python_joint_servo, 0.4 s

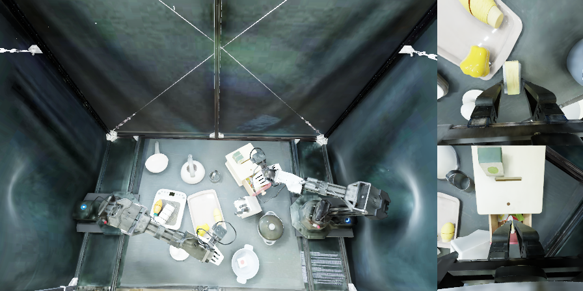R joints -26 -18 44 -17 43 44, 168 -203 117, 35 23 -91, 53 -85 -1, 0. L joints -23 30 -4 11 64 -83, -150 29 27, 17 -6 -98, -58 -81 -5, 37. Camera -219 -10 1237, 44 0 -90, 2 -100 1
right.servo_j([-0.446, -0.309, 0.762, -0.305, 0.749, 0.772])
right.gripper.move(0.000)
left.servo_j([-0.402, 0.527, -0.066, 0.194, 1.117, -1.440])
left.gripper.move(0.037)

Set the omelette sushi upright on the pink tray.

right.servo_j([-0.444, -0.317, 0.809, -0.315, 0.720, 0.792])
left.servo_j([-0.375, 0.411, -0.094, 0.186, 1.260, -1.553])
left.gripper.move(0.000)
